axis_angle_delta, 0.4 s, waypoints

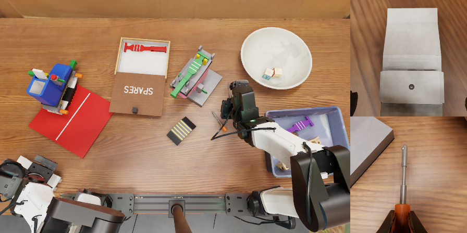R 354 -189 48, 64 0 -77, -1 -100 -1, 13. L 89 478 50, 23 47 -85, 90 -44 0, 93. Camera 55 23 816, 30 -1 -95, 0 -100 1

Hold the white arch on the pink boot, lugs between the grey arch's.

right position: 0.1 0.0 0.1; rotation: 0.65 -0.34 -0.68 0.3; gripper: 0.0
left position: -0.3 -0.9 -1.0; rotation: -0.90 0.33 0.29 1.7; gripper: 9.4
